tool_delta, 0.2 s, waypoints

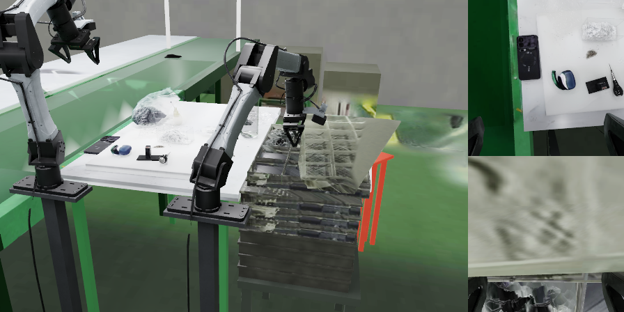R 209 475 1342, 10 100 0, -21 2 -98, 98. L -472 224 1352, 14 87 48, 96 -1 -27, 98. Camera 552, 0 37 93, 100 -1 0

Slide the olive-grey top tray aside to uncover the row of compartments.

R486503480499500498500 L497504513495501508500
